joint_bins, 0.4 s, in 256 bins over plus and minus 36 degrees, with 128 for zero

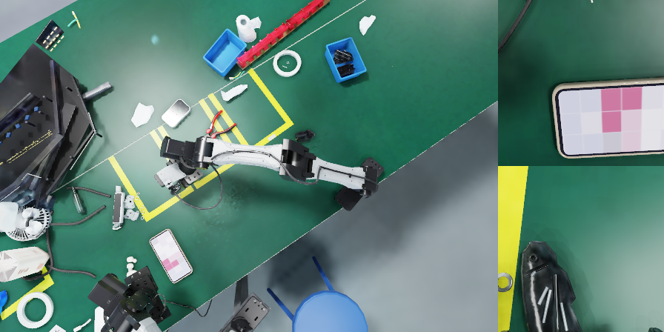R joints 34 155 142 -48 -25 -40, 476 93 42, 12 59 -80, 98 -17 3, 55. L joints 8 91 77 -74 -5 -63, 281 365 153, 3 9 -100, 95 -33 0, 97. Camera 240 18 1025, 9 -12 -99, -75 -66 1

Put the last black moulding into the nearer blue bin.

128 134 132 129 128 129 143 128 128 128 128 128 128 251
